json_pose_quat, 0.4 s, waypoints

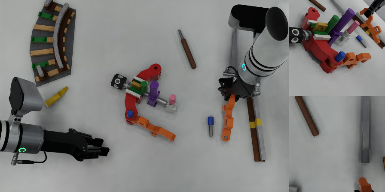R 378 -188 80, 2 3 -100, -12 -99 -4, 14. L 263 112 68, 3 -79 -61, -69 -46 56, 28. Camera 110 14 790, 35 0 -93, 0 -100 0
{"right": {"position": [0.378, -0.188, 0.080], "rotation": [0.017, -0.998, 0.063, -0.008], "gripper": 0.014}, "left": {"position": [0.263, 0.112, 0.068], "rotation": [0.404, 0.835, -0.330, 0.176], "gripper": 0.028}}

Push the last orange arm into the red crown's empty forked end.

{"right": {"position": [0.394, -0.174, 0.119], "rotation": [0.045, -0.960, 0.277, -0.011], "gripper": 0.000}, "left": {"gripper": 0.029}}
